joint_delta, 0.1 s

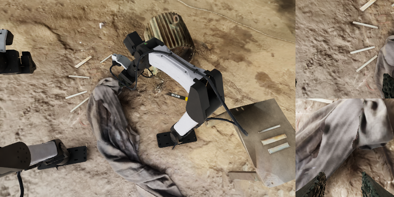R joints 28 92 77 -59 -26 -18, 266 -36 168, 1 50 -87, 77 -56 -31, 42. L joints 12 77 99 -85 6 11, 272 307 320, 46 0 -89, -1 -100 -1, 94. Camera -103 -22 778, 40 -16 -90, -18 -98 10

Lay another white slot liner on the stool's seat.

R546584549555484449501
